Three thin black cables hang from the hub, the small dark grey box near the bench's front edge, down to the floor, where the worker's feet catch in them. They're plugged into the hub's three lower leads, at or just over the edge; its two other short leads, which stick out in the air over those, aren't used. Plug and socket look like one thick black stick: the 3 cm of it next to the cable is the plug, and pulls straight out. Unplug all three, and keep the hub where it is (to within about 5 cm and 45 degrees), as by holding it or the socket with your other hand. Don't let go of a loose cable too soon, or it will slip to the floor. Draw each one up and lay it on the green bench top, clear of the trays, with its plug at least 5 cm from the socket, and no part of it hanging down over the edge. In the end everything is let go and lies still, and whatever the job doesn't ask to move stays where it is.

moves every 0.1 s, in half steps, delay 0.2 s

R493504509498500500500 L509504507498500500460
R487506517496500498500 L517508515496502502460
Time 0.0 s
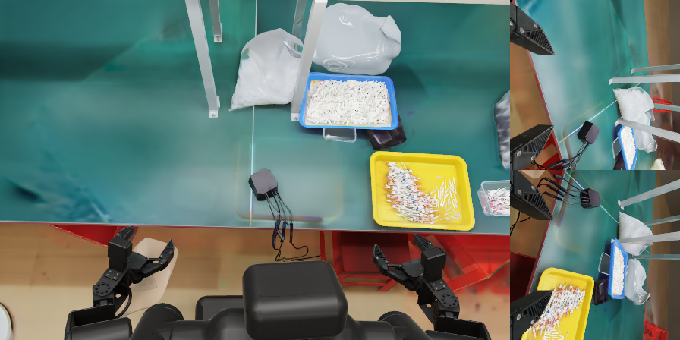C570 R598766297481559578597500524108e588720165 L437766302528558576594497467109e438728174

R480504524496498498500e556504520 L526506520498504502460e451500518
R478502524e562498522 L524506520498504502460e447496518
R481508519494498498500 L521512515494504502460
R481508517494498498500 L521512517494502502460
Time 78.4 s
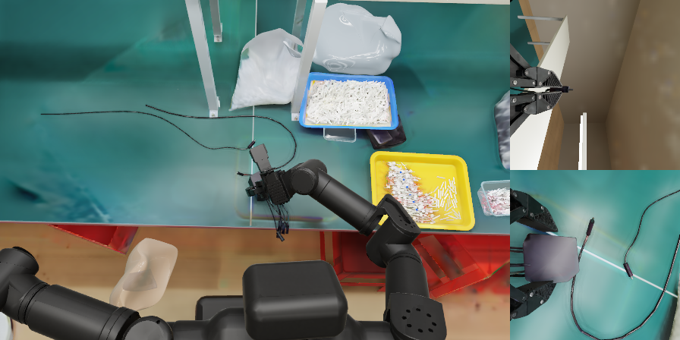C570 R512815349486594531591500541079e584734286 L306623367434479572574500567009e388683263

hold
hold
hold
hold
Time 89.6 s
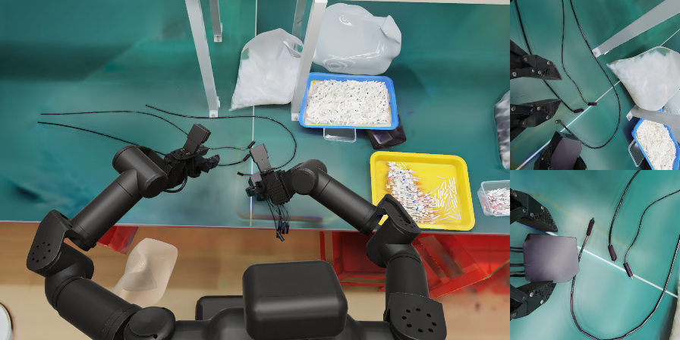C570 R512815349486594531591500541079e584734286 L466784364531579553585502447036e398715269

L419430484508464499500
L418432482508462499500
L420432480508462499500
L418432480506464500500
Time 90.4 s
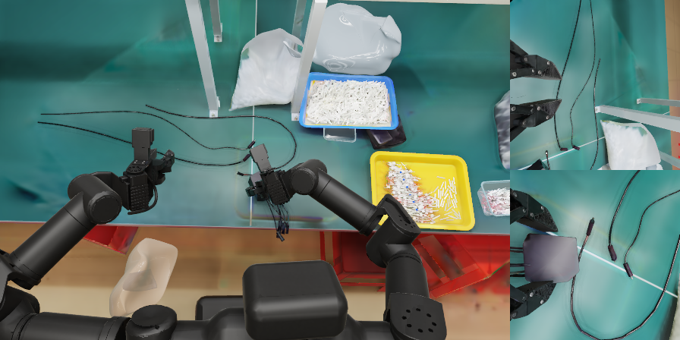C570 R512815349486594531591500541079e584734286 L433759355500574567600501499036e384694248

L439446482504472500500
L449454490504478502500
L476474496504490500500
L492486501
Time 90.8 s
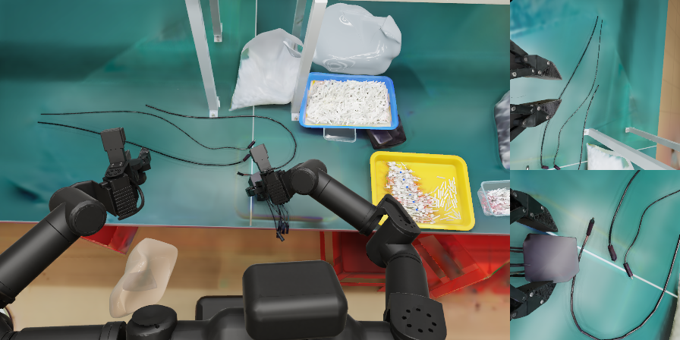C570 R512815349486594531591500541079e584734286 L420749351486573567598500520036e382682241

L502494502
L500492504
L500492504
L500492504
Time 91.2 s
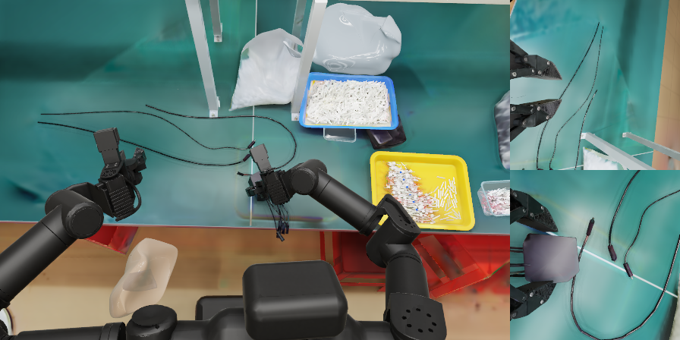C570 R512815349486594531591500541079e584734286 L419748351486572567598500521036e382680240

L500494504
L500496502
hold
hold
hold
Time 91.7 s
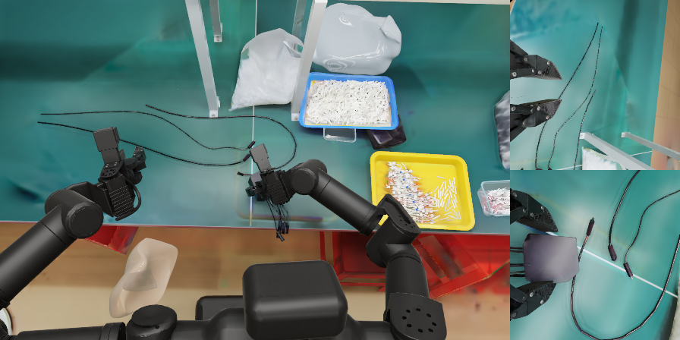C570 R512815349486594531591500541079e584734286 L419747351486572568598500521036e382680240

R502500502500500500530
R502498502500500500530
R502496502500502500526
R500492504500502500511
R500474500
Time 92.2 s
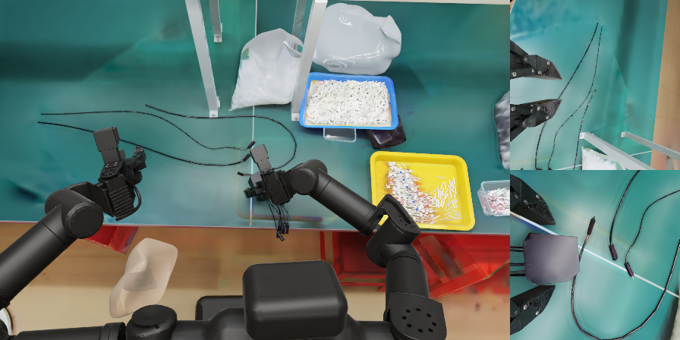C570 R513815349487594531591500541106e584734286 L419747351486572568598500521036e382680240

R500456498
R502428494
R507412491
R523404488508506505500
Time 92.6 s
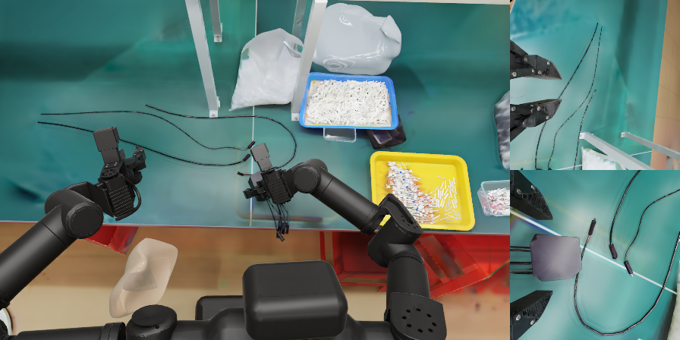C570 R514808347487595530592499540108e587734285 L419747351486572568598500521036e382680239

R539406485515514507500
R548418476515518507500
R548426472513518507500
R539442479510514505500
